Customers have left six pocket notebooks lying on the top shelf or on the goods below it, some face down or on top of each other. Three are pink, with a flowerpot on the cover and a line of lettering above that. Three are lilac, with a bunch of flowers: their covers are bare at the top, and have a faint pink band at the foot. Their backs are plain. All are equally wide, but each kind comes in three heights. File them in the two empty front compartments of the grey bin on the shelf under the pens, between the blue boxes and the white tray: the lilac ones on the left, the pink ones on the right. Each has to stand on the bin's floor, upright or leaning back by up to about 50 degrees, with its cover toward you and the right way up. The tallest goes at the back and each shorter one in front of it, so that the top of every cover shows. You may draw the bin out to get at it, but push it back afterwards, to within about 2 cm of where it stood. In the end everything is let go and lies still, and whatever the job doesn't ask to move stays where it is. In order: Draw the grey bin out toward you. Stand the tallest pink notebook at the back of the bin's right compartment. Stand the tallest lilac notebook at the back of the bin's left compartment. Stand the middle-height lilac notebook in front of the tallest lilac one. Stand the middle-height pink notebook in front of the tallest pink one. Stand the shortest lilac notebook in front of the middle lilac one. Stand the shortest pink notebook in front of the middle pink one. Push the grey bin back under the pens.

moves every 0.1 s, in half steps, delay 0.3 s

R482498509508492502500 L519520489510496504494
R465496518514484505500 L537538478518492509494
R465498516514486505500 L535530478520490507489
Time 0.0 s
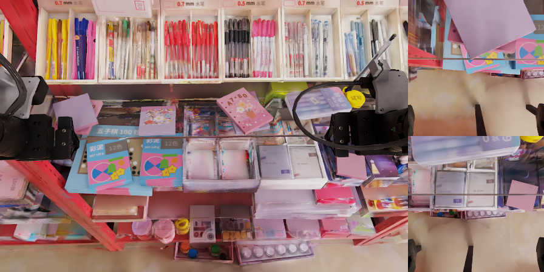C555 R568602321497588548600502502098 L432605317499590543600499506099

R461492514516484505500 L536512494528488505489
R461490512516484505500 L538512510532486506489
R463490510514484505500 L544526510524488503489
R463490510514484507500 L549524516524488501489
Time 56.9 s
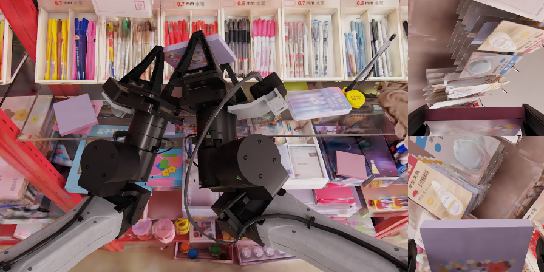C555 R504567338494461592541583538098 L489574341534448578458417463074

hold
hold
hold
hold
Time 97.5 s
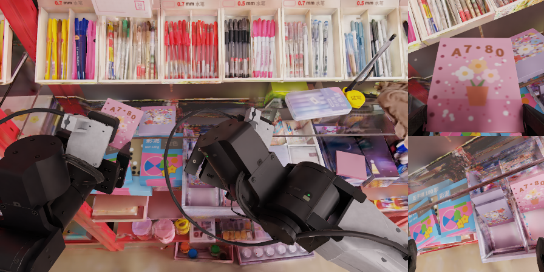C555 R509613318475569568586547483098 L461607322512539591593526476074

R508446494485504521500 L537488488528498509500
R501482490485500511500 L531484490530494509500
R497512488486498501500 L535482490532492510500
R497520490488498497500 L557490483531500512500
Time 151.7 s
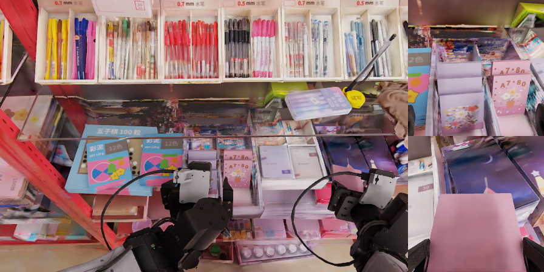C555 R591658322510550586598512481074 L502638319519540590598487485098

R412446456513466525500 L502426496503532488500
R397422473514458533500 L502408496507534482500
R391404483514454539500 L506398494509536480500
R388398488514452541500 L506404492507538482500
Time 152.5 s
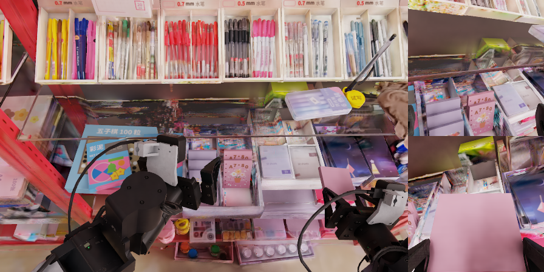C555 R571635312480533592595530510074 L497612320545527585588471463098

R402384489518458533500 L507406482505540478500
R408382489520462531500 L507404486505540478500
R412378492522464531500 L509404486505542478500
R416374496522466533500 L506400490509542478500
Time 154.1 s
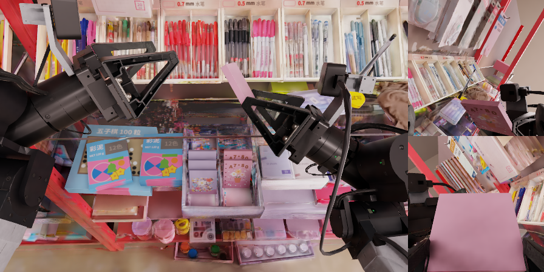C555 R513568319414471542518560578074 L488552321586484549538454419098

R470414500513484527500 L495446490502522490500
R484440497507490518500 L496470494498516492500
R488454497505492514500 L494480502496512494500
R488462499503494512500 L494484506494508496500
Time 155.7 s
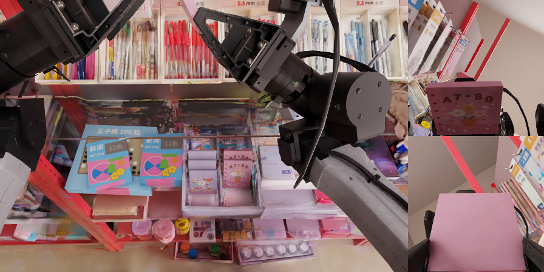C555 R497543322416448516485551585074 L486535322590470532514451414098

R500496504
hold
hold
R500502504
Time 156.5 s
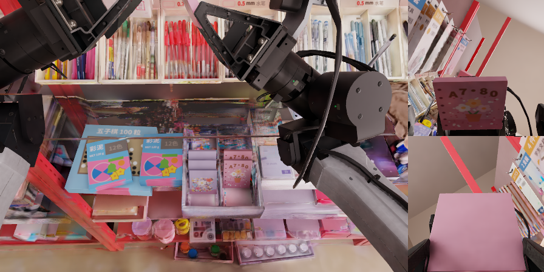C555 R498541322417446517485551585074 L486535322590471532514451414098

hold
hold
L507500510496500500500
L515496517496502502500
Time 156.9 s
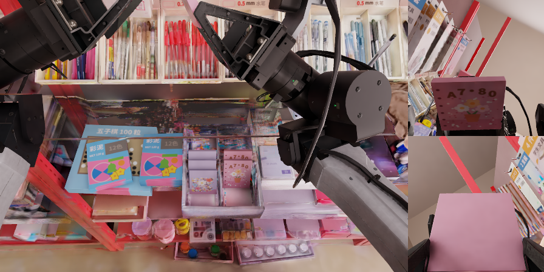C555 R498542322417447518485551584074 L486535322590471532514450414098

L523492519
L527490519500502504500
L521494513
L512496509
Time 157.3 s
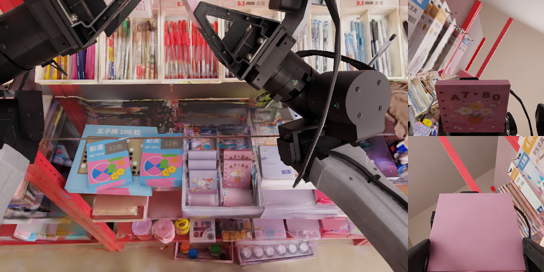C555 R498542322417447518485551584074 L487535325591473532514449415098

L504500504
L504500502
L504498500
L512496505
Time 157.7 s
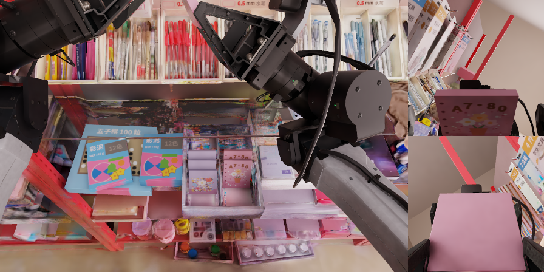C555 R498542322417447518485551584074 L489534326592475531514448416098

L516494507
L518492509
L516492509
L516494509
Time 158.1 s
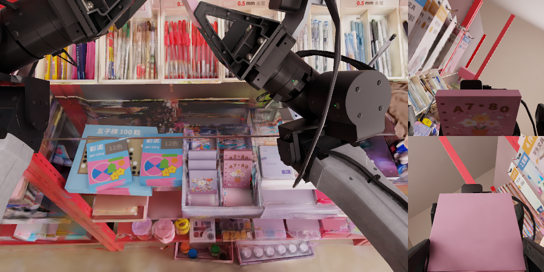C555 R498542322417447518485551584074 L490534326592474531514449415098

L516494507
L514494507
L508496504
L504498504
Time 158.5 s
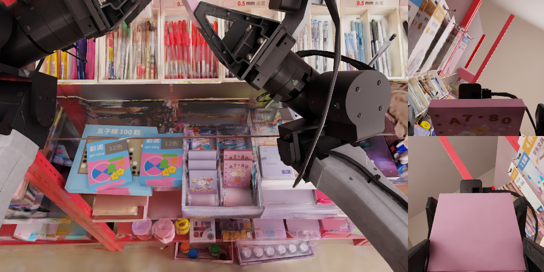C555 R498542322417447518485551584074 L493533327592474531514449415098

hold
hold
hold
hold
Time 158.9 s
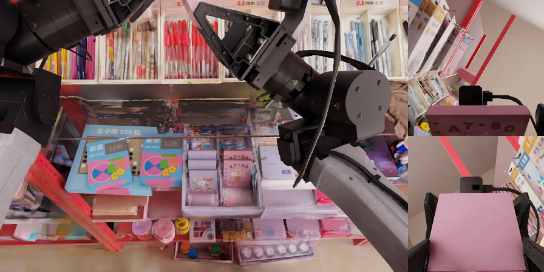C555 R498542322417447518485551584074 L494533328591474531515449416098

L502498498502500498494
L500498498502500498494
L500498498502500500489
L500500498502500500489
L500500500500500500489
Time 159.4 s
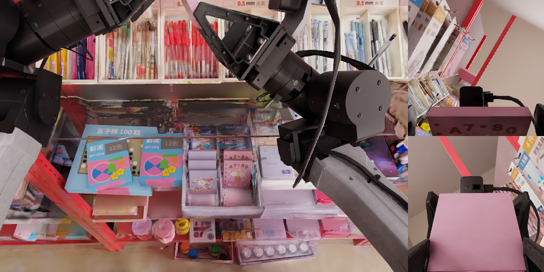C555 R498542322417447518485551584074 L494533328591474532515449415092

L500500500500500500489
L500500500500500500489
L500502500500500500489
L500502500498500500489
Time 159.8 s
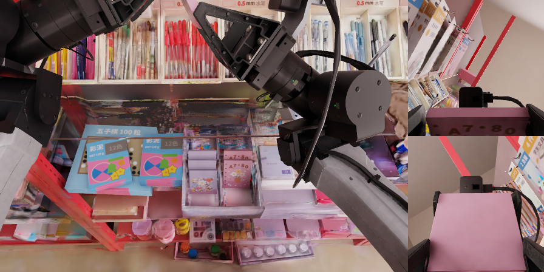C555 R497542322417447518485552584074 L494533328591474531515449415075

L500502500498500500494
L500502502498500500494
R500500498502500500525 L500502502498500500494
R500500498502500500525 L500502500500500500504
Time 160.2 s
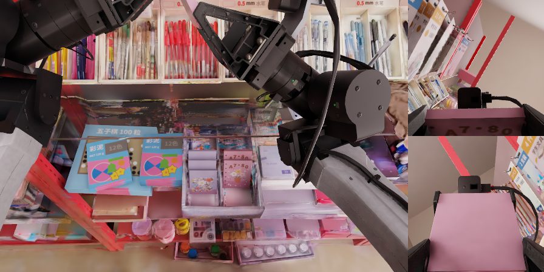C555 R497542323417447518485552584074 L494532328591474531515450415074

R500500500502500500516
hold
R498504504
R498504504
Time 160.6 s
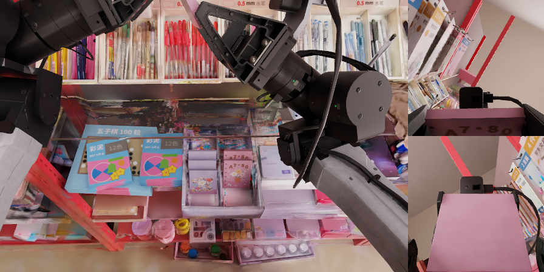C555 R498541322417446517485550585097 L494533328591474531515449415074

R512520499498500496500
R526536493498498494500
R530540494498498494500 L504532498498494506500
R529534489 L506560496495486512500
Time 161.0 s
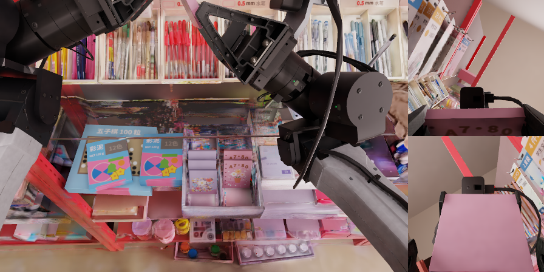C555 R498541322417446516484550585097 L494533328591474531515449415074

R521524485498496496500 L510582493493480518500
R517516485 L507560486499482516500
R517516489498498496500 L505560486503478518500
R516518491498500494500 L504570490503476520500
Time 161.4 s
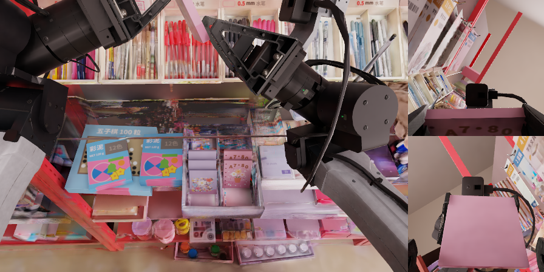C555 R502547322416449517486551585097 L495542328591479536520446418074

R516524495498500492500 L506588492499472524500
R512520497498500494500 L504564496501478520500
R510522499496500492500 L504562498503476520500
R510526502497502490500 L506568498503474522500
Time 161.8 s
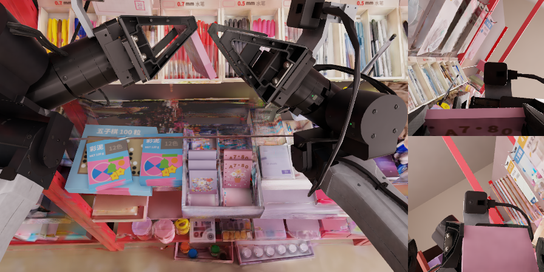C555 R505548320415451517488550586097 L497553325588488545533447422074

R512528505497504488500 L510578495501472524500
R510526502499504486500 L512578495501470526500
R510522501501504484500 L510576499503466526500
R508520500501504484500 L508570502503466524500
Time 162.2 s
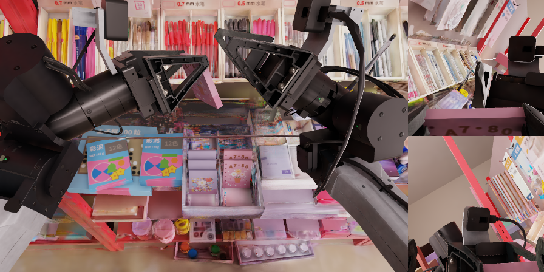C555 R507550320413454517490550586097 L499565324584498554546450427074

R508516500503506484500 L506572506503464524500
R508512498505506484500 L504570508503462524500
R510508497505506484500 L502562506503464522500
R510508497505506484500 L504562508503462522500
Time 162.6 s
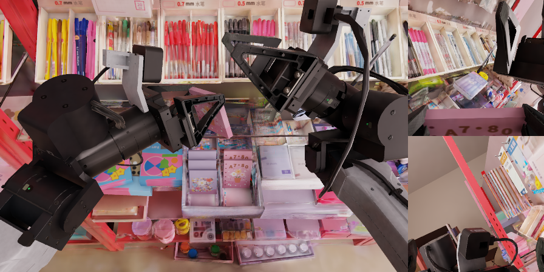C555 R508552320410460517495549587097 L504579323575511565562456435074

R510508497505504484500 L503560510505460520500
R510506499505504484500 L503552510505462518500
R510506501505506486500 L505554516503460516500
R512508501505506486500 L509552518501458514500
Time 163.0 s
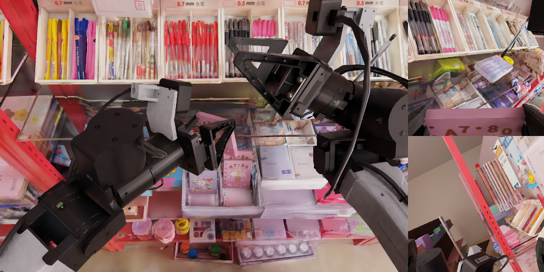C555 R510553320408466519501547588097 L508593321563522574576464446074

R510506499505506486500 L509546516501462510500
R514510499503508488500 L517546515501462510500
R516512499501510488500 L523544515500458508500
R512510499498508492500 L521524513502466502500
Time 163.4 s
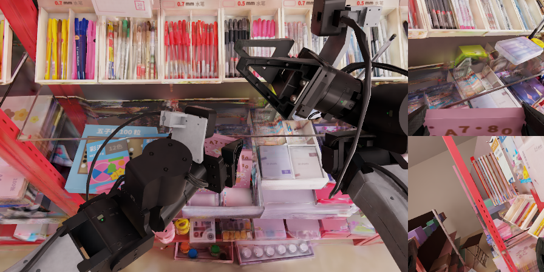C555 R511555320406472520506545589097 L511606321547532582588475459074

R512518503494508492500 L517526513500468504500
R512526507490508494500 L515520513500468502500
R514532509486510493500 L521530511498468506500
R516532507486512495500 L532550506496470510500
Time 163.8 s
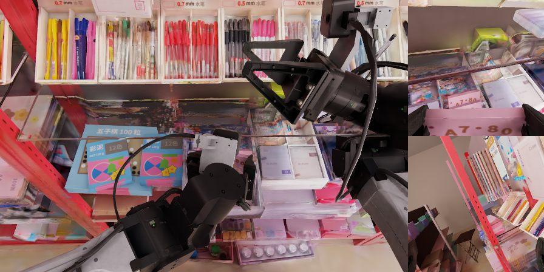C555 R513556319406476523511543590097 L516618321532539587595485472074

R518534509484514497500 L530558505495468512500
R517532511484516499500 L526546507498468510500
R517530513482516499500 L520538509498470506500
R517528515484516499500 L514530509500474502500
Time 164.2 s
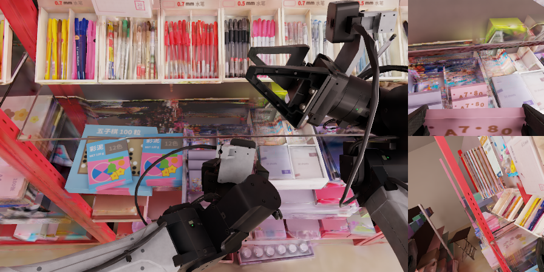C555 R515558318406479528516545588097 L521628322517543589599494484074

R517528515484516499500 L510526508500476500500
R515528515486514501500 L508524506500480500500
R511526515488510501500 L506510504502486500500
R509520512490510501500 L500506504502490500500
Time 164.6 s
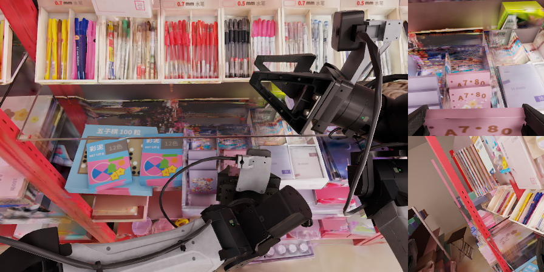C555 R517559318407482533521549584097 L525636322504546589600499495074

R509514512492510502500 L500504504502492498500
R510510508494510502500 L502508504502494498500
R510506506494510500500 L502512504
R510504506496510500500 L502514502502496500500
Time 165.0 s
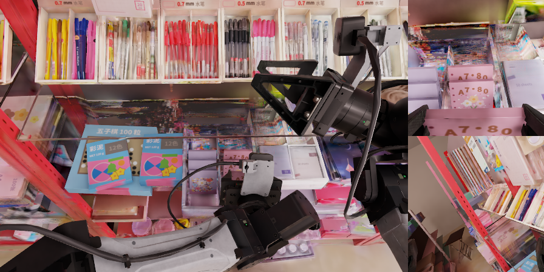C555 R518561318408483536522552582097 L525639322500546589600501499074

R510502504496508500500 L502516502
R508498504498508502500 L500518502502496502500
R508496504500508502500 L498516502
R506496502500506502500 L498510502
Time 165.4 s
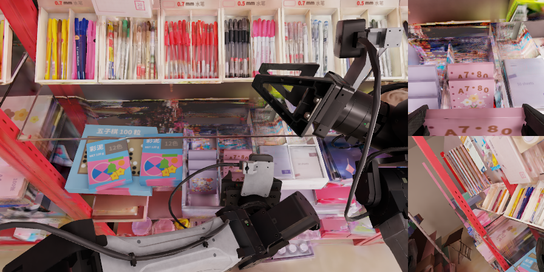C555 R518562318409484538524555580097 L526641323500546589600501500074

R506496504500506500500 L498506502
R506498504 L498506502
R506496504 L498506502
R506494502 L498506500
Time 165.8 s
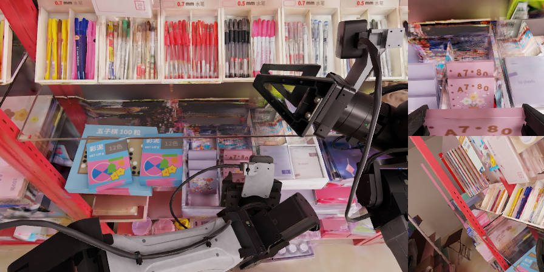C555 R518562318409484539525555580097 L526642323499546589600502500074

R504494500
R502494500
hold
hold
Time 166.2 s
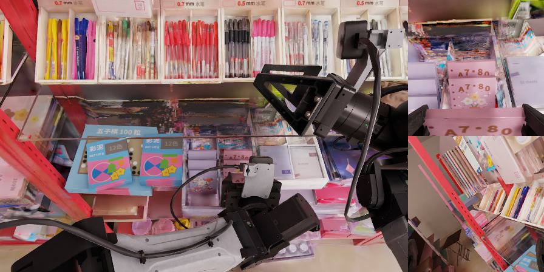C555 R519562319410485541526556579097 L526642323498546589600502501074

hold
hold
hold
L502508502
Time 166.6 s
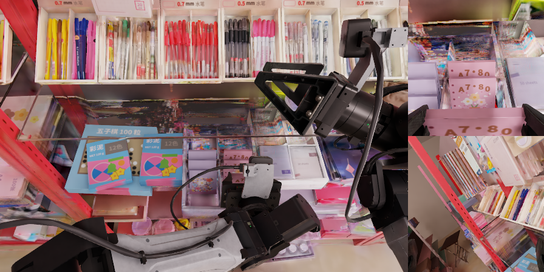C555 R519561319410484541527555579097 L526643323498545589600502502074

L504514502502500498500
L504522504
L504522504
L506520508
L507518510502502496500
L503524514
L501530518
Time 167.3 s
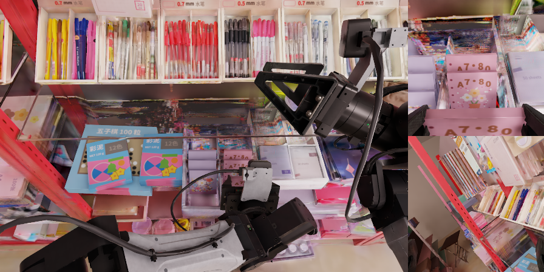C555 R519561319410484541527555579098 L526647323498545589600502502074

L503534526498502500500
L500532534
L500522532
L503516528
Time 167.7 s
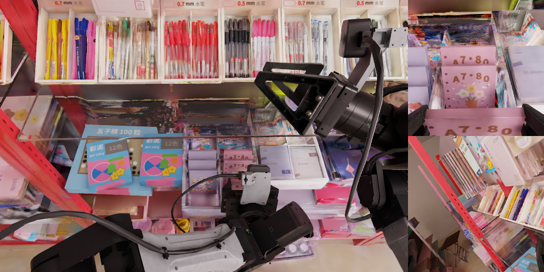C555 R519561319410484541527555579098 L526652324498544590600501502074

L507514526
L507514526
L503516524
L503514522
